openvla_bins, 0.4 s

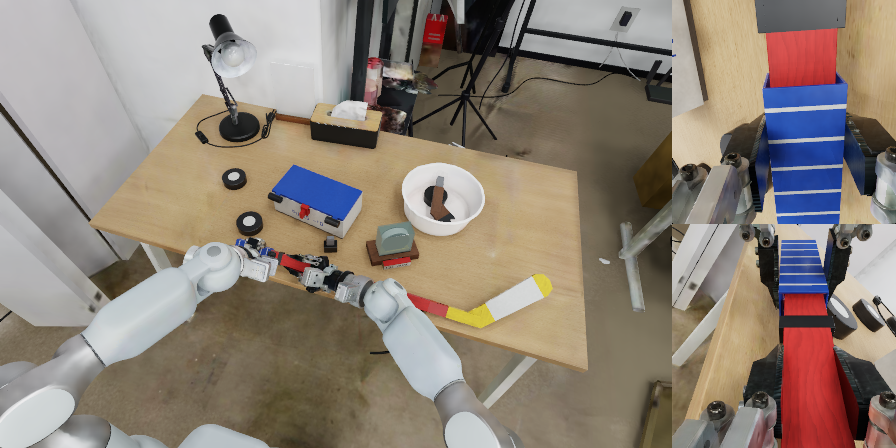R -127 99 1071, -82 -28 50, 27 -96 -8, 28. L -200 77 1095, 13 -4 99, -27 96 8, 35. Camera 952, 0 -61 -79

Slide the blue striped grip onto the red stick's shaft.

128 128 128 128 128 128 0 138 132 127 128 128 128 0
